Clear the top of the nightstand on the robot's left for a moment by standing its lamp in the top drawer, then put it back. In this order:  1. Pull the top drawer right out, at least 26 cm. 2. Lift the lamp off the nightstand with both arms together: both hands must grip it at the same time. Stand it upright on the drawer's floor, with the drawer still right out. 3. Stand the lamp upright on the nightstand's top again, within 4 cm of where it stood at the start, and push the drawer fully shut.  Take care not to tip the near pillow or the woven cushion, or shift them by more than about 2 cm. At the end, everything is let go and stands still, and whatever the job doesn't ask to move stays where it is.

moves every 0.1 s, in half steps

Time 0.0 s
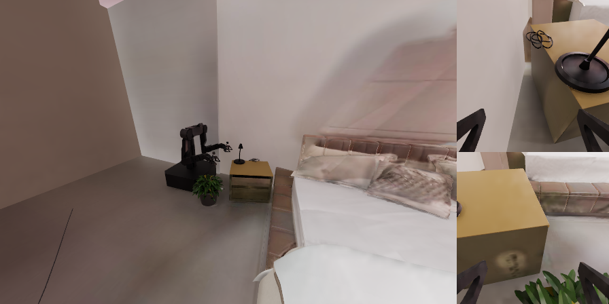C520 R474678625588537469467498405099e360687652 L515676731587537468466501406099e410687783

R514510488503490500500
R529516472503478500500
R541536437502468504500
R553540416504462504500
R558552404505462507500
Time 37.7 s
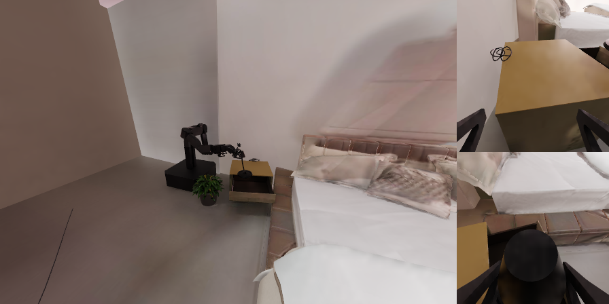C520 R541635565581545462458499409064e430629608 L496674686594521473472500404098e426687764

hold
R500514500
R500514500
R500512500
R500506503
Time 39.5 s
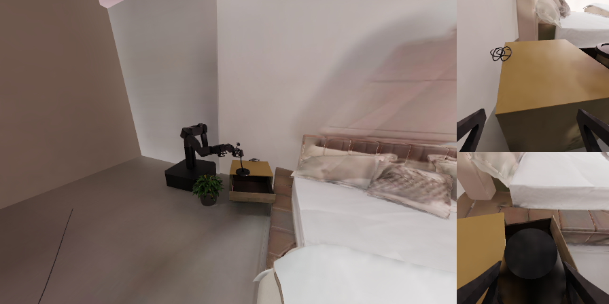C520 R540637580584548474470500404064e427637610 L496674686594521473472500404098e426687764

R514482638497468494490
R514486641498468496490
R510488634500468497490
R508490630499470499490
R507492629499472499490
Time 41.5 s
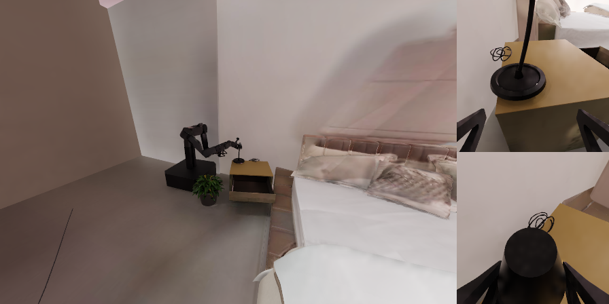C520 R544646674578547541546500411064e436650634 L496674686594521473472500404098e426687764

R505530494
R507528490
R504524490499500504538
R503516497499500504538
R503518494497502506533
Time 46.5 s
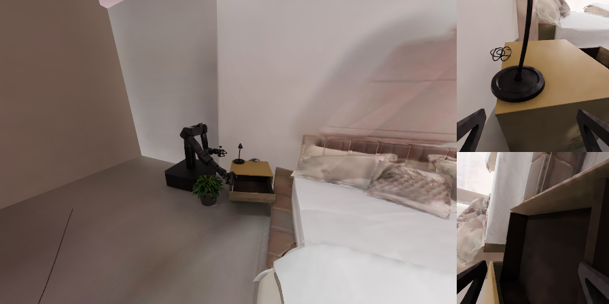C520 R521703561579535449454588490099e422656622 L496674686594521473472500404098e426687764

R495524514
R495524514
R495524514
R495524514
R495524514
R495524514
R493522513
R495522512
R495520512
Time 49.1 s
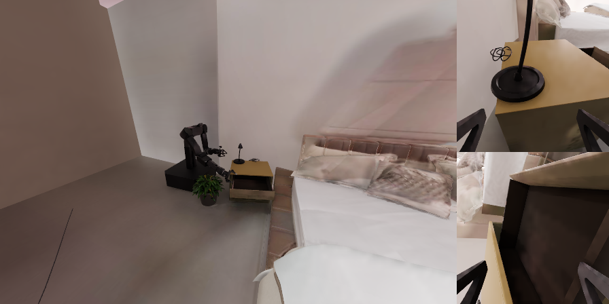C520 R522703575588542478453586480099e417664626 L496674686594521473472500404098e426687764

R489548580500464511500
R488548581499462510500
R488548578498462511500
R486548577498462511500
R485548576498462511500
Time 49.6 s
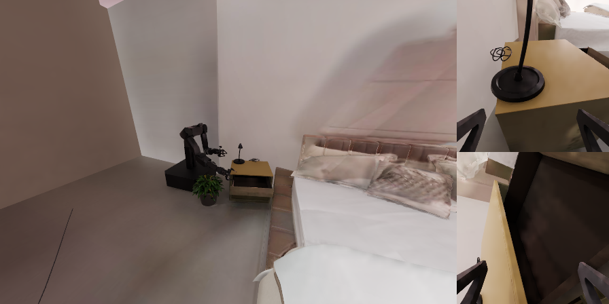C520 R523703591590543506463585462099e414665626 L496674686594521473472500404098e426687764

R487542573498462511500
R490536567496462510500
R492528558496466507500
R498520550496468507500
R503498514496484504500
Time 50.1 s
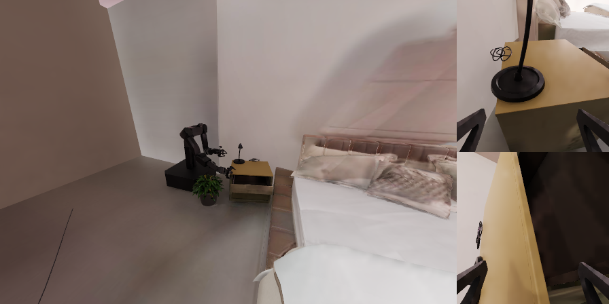C520 R523704603585544529475583450099e415663624 L496674686594521473472500404098e426687764

R510478477497498500500
R523446461494502495500
R535420456493502490500
R533420432494522486500
R526428404498542487500
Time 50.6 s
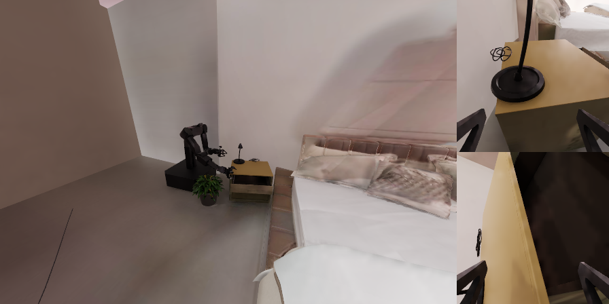C520 R526702598587545521468583454100e418660623 L496674686594521473472500404098e426687764

R517436396498550487500
R517438399501552487500
R509446402504552487500
R512444410506552484500
R508444415509548478500
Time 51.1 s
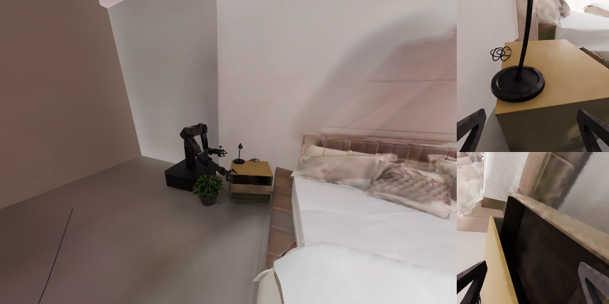C520 R524701576588544483453585476100e417662624 L496674686594521473472500404098e426687764

R502448415510546474500
R495454408512548475500
R489458408515548475500
R493458420510540477500
R493456425506532481500
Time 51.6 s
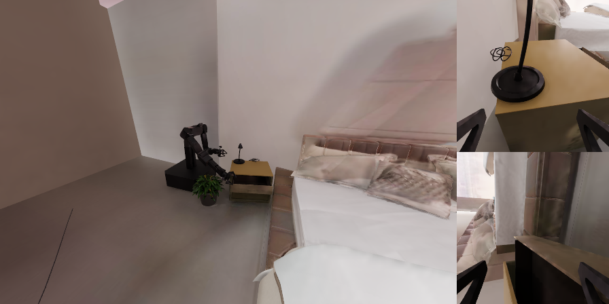C520 R520702560580535451464593507100e420659624 L496674686594521473472500404098e426687764

R496454442504518487500
R504452460498506490500
R509450470494504492500
R509448470494504492500
R510442466493504490500
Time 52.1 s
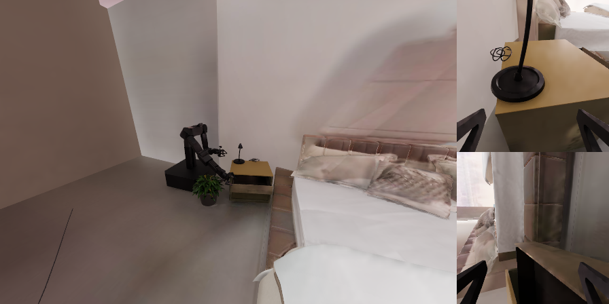C520 R519702558579535449465593511100e421656621 L496674686594521473472500404098e426687764

R509444467493504490500
R504452469495504493500
R501472482
R500488492
R500496497
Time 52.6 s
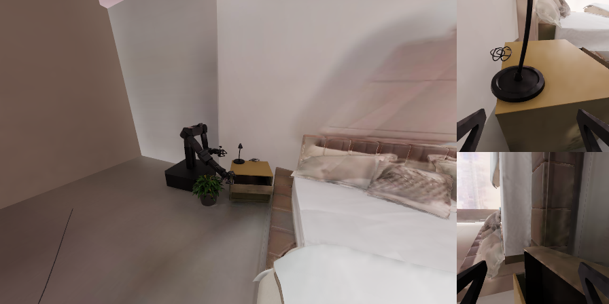C520 R520696554579532447469594510100e422655620 L496674686594521473472500404098e426687764

hold
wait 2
R496516504499502504500
R491532510499504507500
R485550522502502510500
R481560529505500510500
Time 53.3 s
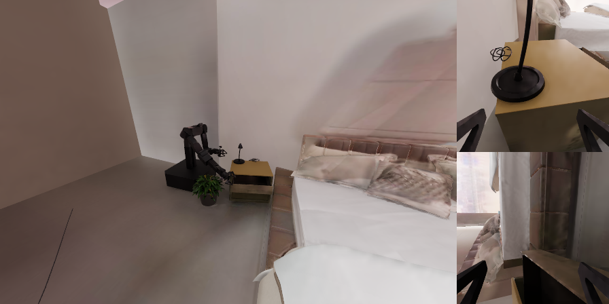C520 R519698553576532444468594510100e422655620 L496674686594521473472500404098e426687764

R480562531505498510500
R480560528503498508500
R499538534503488506500
R510526542503478503500
R513518548501472501500
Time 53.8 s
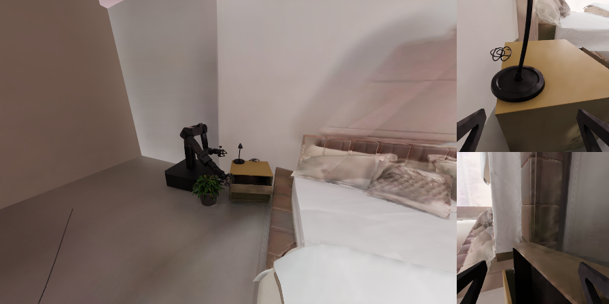C520 R516706559580537452464593511100e419658621 L496674686594521473472500404098e426687764

R514520556503466503500
R514512562497466506500
R519512574492464509500
R523512590486460509500
R530512606488454510500
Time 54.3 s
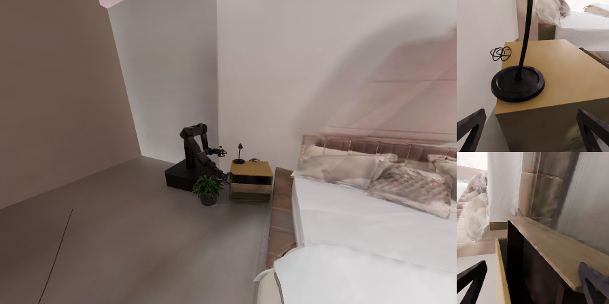C520 R517706567588538472459591497100e416662623 L496674686594521473472500404098e426687764

R529514616485448511500
R527514621481444509500
R523514617480444506500
R520514614480444506500
R516514610480442506500
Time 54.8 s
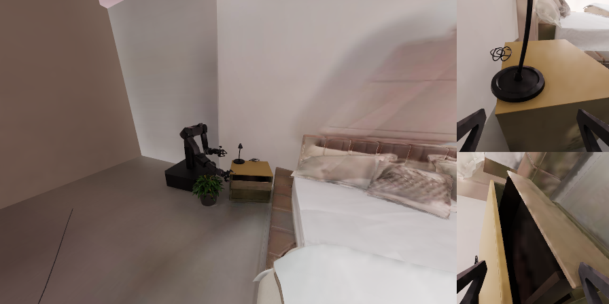C520 R520707589590543509464584460100e413664623 L496674686594521473472500404098e426687764

R513516607480444506500
R508514600479446505500
R504510596479448505500
R500510582480456504500
R497508568482462502500
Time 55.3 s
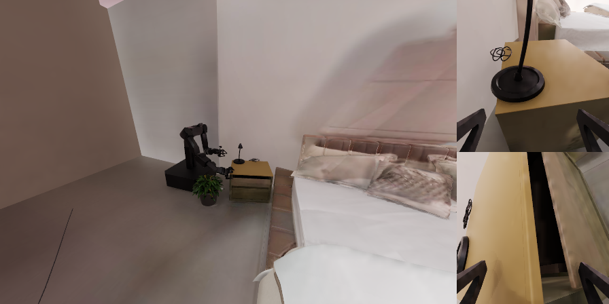C520 R520707607579549536484574434100e415661621 L496674686594521473472500404098e426687764

R499508545490476502500
R502508524496490502500
R502508518
R502508518
R502508518
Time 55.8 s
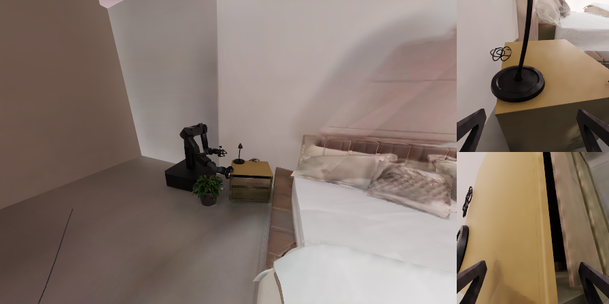C520 R520707609577550539488572431101e415660620 L496674686594521473472500404098e426687764

R502508518
R502506515
R502506515
R502506515
R502506515
R502506515
R502506515
R502506515
R502506515
R502506515
R501506514
R501506514
R501504514
R491500495501502501500
R481494474501506501500
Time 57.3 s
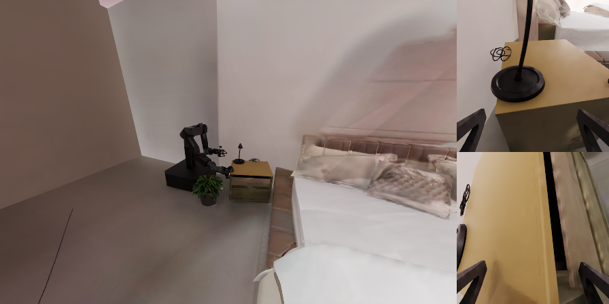C520 R520708610576552539488571431101e416660620 L496674686594521473472500404098e426687764

R465482449500510497500
R450476427500514497500
R436462416497514497500
R428446407497514497500
R431432406494514495500
